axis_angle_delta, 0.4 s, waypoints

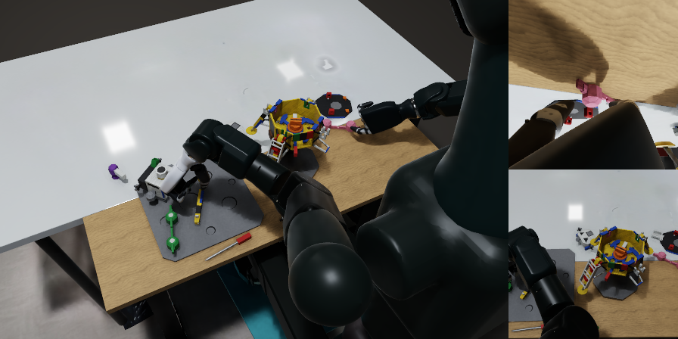R 499 -277 40, 62 18 -76, -27 96 0, 41, tips -28 49 215, -21 106 209, -28 67 143, -46 80 131, -69 89 130. L 486 233 45, 10 -22 -97, 46 87 -15, 25, tips 7 70 218, 2 116 214, 16 73 153, 34 84 140, 58 94 142. Camera -140 383 901, 56 -28 -78, -45 -89 0

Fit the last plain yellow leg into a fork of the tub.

right gripper: 4.8; thumb: 0.0 0.0 0.0; index: 0.0 -0.1 0.0
left position: -0.1 -0.9 -2.8; rotation: -0.94 0.26 0.20 0.8; gripper: 2.5; index: 0.0 -0.1 0.0
